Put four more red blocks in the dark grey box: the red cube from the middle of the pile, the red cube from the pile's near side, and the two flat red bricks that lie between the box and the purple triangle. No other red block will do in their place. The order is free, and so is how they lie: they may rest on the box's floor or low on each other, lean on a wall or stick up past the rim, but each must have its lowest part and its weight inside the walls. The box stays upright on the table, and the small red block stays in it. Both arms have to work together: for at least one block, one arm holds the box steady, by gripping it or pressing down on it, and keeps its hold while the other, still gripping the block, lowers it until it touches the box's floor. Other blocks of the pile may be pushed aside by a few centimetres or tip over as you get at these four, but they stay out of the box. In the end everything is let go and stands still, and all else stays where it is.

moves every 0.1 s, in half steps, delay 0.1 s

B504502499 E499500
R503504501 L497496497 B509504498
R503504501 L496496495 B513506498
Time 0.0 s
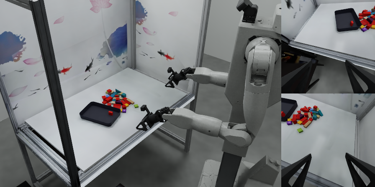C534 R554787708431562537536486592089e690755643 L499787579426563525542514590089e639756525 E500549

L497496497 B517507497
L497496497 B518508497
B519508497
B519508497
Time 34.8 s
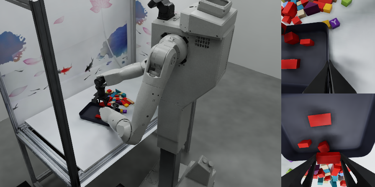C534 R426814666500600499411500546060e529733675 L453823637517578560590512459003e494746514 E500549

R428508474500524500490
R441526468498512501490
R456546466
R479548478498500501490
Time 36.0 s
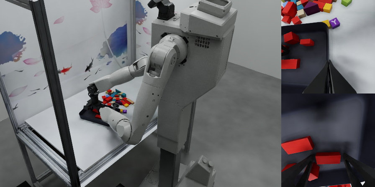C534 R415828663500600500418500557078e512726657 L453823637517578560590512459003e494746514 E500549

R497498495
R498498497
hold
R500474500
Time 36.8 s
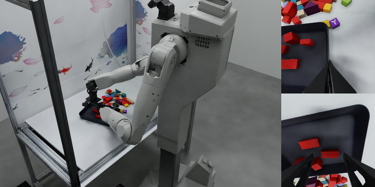C534 R415814660499600497414501552078e519729666 L453823637517578560590512459003e494746514 E500549

R571494581504480500493e571514590
R569510570503480498500
R565510561501482497495
R560504560502480499495
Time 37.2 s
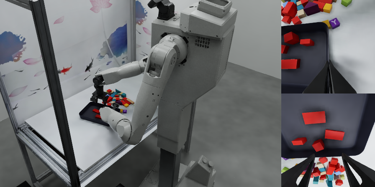C534 R428814675500600500408500539068e533731682 L453823637517578560590512459003e494746514 E500549

R555500551502480499500
R558502553502480499495
R563504557502480499495
R563506560501482497500
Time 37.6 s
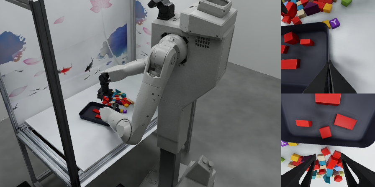C534 R436813682499600500403499526061e541731690 L453823637517578560590512459003e494746514 E500549

R564506562501482497495
R560504557502480499495
R559502551502480499500
R539504537502490499500
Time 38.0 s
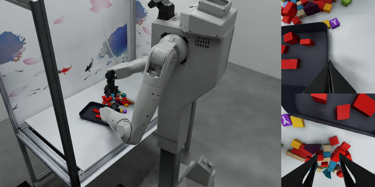C534 R447813692500600500401500512056e550730698 L453823637517578560590512459003e494746514 E500549

R532504530500492500500
R527502526500490500500
R529500520500490500500
R528502523500492500500
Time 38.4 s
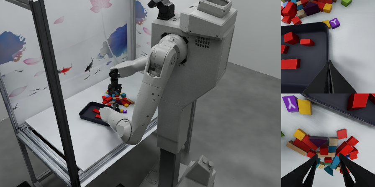C534 R452813697499600500400499505056e556729703 L453823637517578560590512459003e494746514 E500549

R522504521
R515510512
R505514501
R503518498
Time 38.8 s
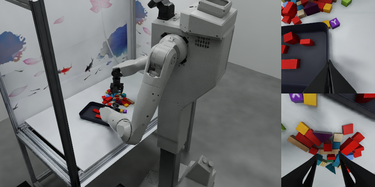C534 R454814700499600500400499504056e558728704 L453823637517578560590512459003e494746514 E500549

R503522498
R503522498
R502516499
R502510499
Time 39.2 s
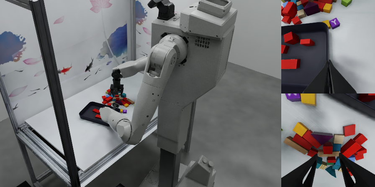C534 R454817700500600500400500504056e558729703 L453823637517578560590512459003e494746514 E500549

R502504499
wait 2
R502504499
R502502499
R503514501
R503526501502500499500
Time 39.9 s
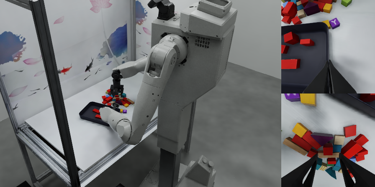C534 R454818700499600500400499504056e557729702 L453823637517578560590512459003e494746514 E500549

R504530500
R502528496
R498518497
R498514501
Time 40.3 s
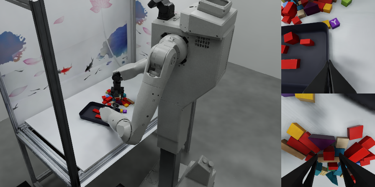C534 R455824700500600500400500504056e556730701 L453823637517578560590512459003e494746514 E500549

R498506501500500500462
R500502500500500500462
R500500500500500500475
R500500500500500500491
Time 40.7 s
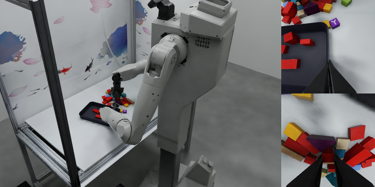C534 R455824700500600500400500504028e556731700 L453823637517578560590512459003e494746514 E500549

R500500500500500500491
R500500500500500500491
R500474500
R500446500
R497428499
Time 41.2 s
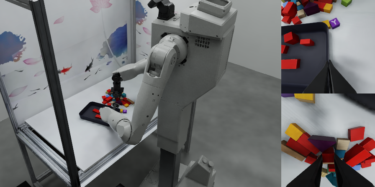C534 R455821697501600500400501503028e557730702 L453823637517578560590512459003e494746514 E500549

R497426511
R498450515
R496476512
R496494505
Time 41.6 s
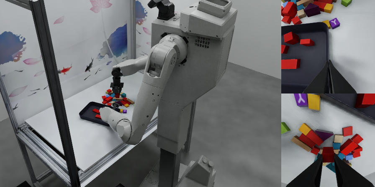C534 R455811699500600500400500503028e559728705 L453823637517578560590512459003e494746514 E500549

R499498503
hold
R485498476500504500490
R467498450500508500490
R456496428498508501490
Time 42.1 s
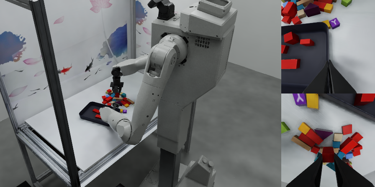C534 R454812697501600501400501508028e557728703 L453823637517578560590512459003e494746514 E500549

R449494416498506501490
R452492426498506501490
R453492435500508500490
R454494437501508502490
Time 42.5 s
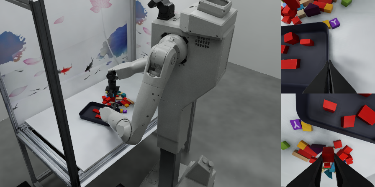C534 R445811681501600499401501514028e549731695 L453823637517578560590512459003e494746514 E500549

R457494437501508502490
R456494431498508501490
R456494431500508500490
R455494434501508502490
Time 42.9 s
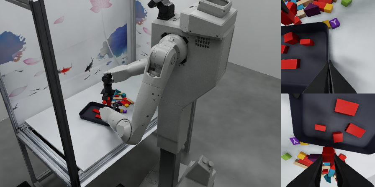C534 R439811670501600499402501519028e542733689 L453823637517578560590512459003e494746514 E500549

R456500431499508503490
R456506431498508501490
R461510440500508500490
R469532458
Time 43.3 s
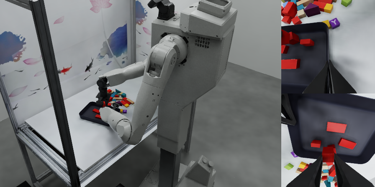C534 R432812658501600499403502525028e535734680 L453823637517578560590512459003e494746514 E500549

R480554475
R495550491
R502540496
R503534501
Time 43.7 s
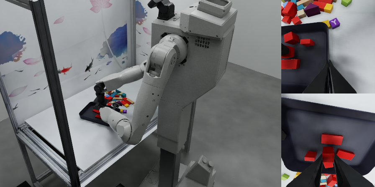C534 R428820655500600499403500526028e531734673 L453823637517578560590512459003e494746514 E500549

R501524502
R500512493
R499506491
R500506496
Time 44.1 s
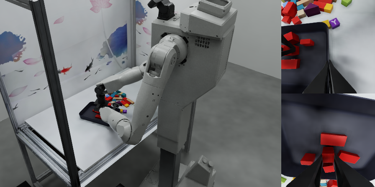C534 R428823655500600500403500526028e530735672 L453823637517578560590512459003e494746514 E500549

R501506497500500500520 L500500500500500500518
R501506497500500500520 L501500502500500500518
R503506498500500500515 L498500501501500502515
R501502497 L497498502
